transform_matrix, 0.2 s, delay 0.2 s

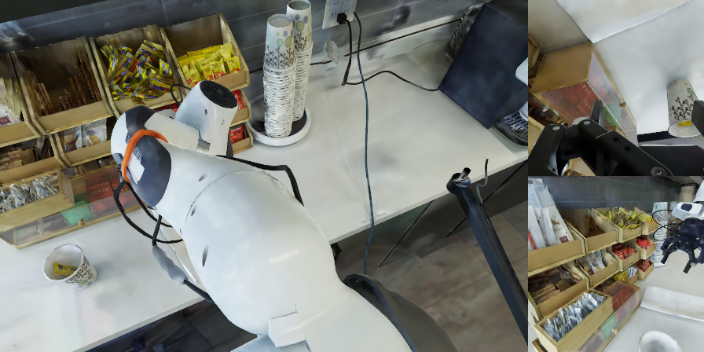R 483 73 193, 19 50 -84, -94 33 -1, 84. Camera 0 -6 860, 52 -21 -83, -39 -92 -1
matrix: -0.277 -0.942 0.188 0.483 -0.796 0.335 0.504 0.073 -0.538 -0.009 -0.843 0.193; gripper: 0.084

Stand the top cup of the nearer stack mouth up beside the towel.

matrix: -0.235 -0.865 0.442 0.499 -0.536 0.495 0.683 -0.056 -0.810 -0.076 -0.581 0.232
